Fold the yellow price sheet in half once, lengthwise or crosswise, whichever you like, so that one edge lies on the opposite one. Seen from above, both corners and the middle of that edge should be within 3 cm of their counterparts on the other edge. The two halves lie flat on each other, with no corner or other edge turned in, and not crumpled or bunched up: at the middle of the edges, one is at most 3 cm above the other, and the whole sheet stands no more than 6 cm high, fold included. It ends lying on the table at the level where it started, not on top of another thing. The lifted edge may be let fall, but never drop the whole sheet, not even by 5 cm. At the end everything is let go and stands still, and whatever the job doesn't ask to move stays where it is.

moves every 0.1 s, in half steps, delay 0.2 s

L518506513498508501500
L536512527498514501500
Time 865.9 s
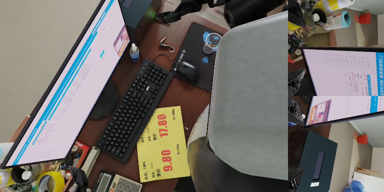C579 R508660364420557519523500597093e606653297 L431665220444559558570497571093e538653170

L571526552496528500500
L595534568496538500500
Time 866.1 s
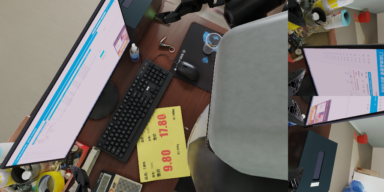C579 R508660364420557519523500597093e606653297 L432665222445559560573498569093e540652170

L609542573494544501493e552454435
L608542571494544501493e532450426
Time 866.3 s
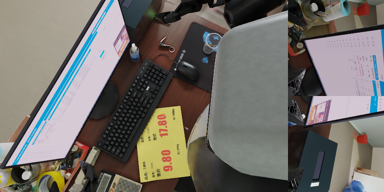C579 R508660364420557519523500597093e606653297 L439667228451559564580499561093e545650167

L609544568492546502490
L608544571492548502493
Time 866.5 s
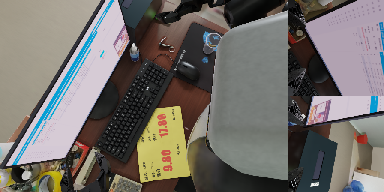C579 R508660364420557519523500597093e606653297 L450671235461559570588501548090e549646161

L607548569491550500492
L607546569491554500495
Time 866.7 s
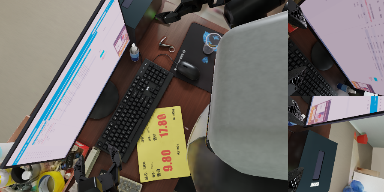C579 R508660364420557519523500597093e606653297 L460675242472561574594504533084e550641155

L609546568492556502492
L606546568491558505494
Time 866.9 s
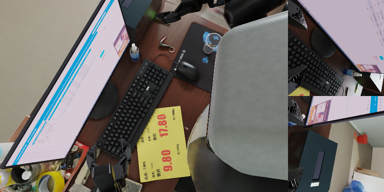C579 R508660364420557519523500597093e606653297 L470679249485563576599505515080e547639150

L602546565490560503492
L596544561492562502494
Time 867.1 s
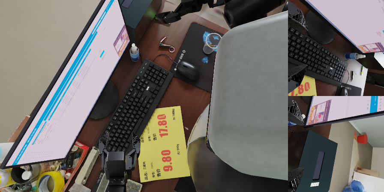C579 R508660364420557519523500597093e606653297 L480683256499565576600507496076e539639147

L586544555493562504492
L581544549491560505494
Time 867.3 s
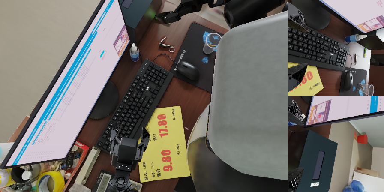C579 R508660364420557519523500597093e606653297 L491688263514567572596507474072e530640147

L574542544491560505491
L567538540491560505494
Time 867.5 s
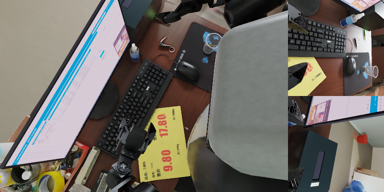C579 R508660364420557519523500597093e606653297 L499692268529570566588507454068e520642150

L555540533491560505491
L552536532493560504494
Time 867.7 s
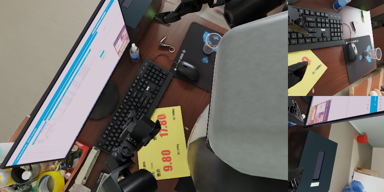C579 R508660364420557519523500597093e606653297 L507696272541572556576507436063e511645156

L542536526492558506491
L538536521492558506494
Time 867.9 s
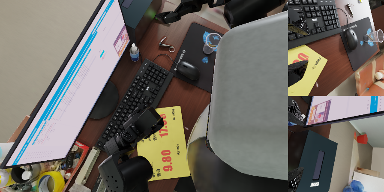C579 R508660364420557519523500597093e606653297 L513700275551574544561505421059e504647164

L528532515493552504493
L519528511493546504495
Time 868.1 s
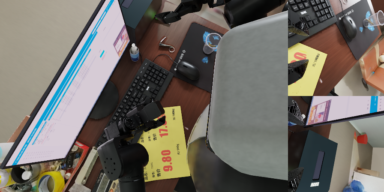C579 R508660364420557519523500597093e606653297 L517703277557576530543504410054e499649173

L512520505495534503495
L507514505496526502500e464488543
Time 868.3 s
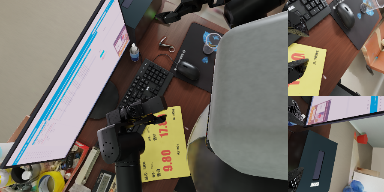C579 R508660364420557519523500597093e606653297 L520706278561578518525502403051e495649181

L503508501498512501500e472488521
L497504499
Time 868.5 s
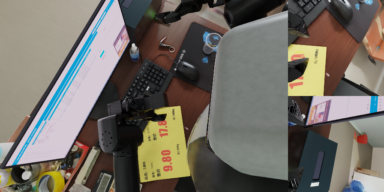C579 R508660364420557519523500597093e606653297 L521708278562578510514501401048e492649186

L501502497
hold
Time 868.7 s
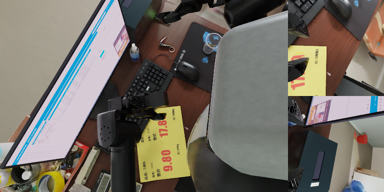C579 R508660364420557519523500597093e606653297 L521708279562578507511501401047e489648188

hold
L511522504
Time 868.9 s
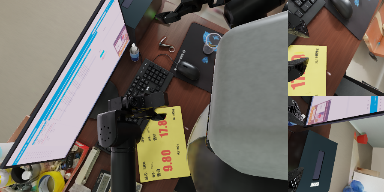C579 R508660364420557519523500597093e606653297 L521709278562578507511500401047e489648188

L520542508
L526546507
L525540505
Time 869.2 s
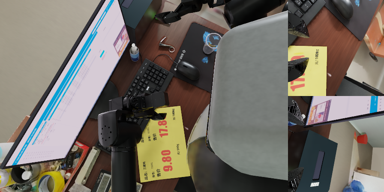C579 R508660364420557519523500597093e606653297 L522711279561579508511501401047e490648189

L518532504
L513524500
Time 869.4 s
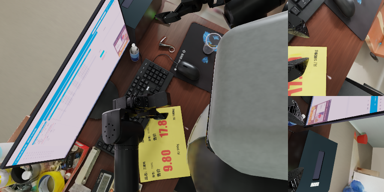C579 R508660364420557519523500597093e606653297 L524715280561579507511501401047e491649190

L509516500
L509510500
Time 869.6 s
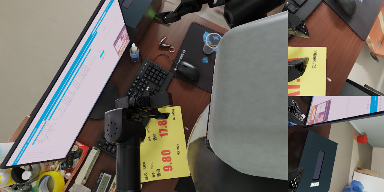C579 R508660364420557519523500597093e606653297 L525718280561579507511500401047e492649191

L504506500500502500460
L503502501500502500460e493496504
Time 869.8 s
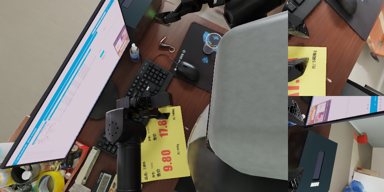C579 R508660364420557519523500597093e606653297 L526720280561579507511500401047e492650191

L501502502500500500463
L499502498498500501483
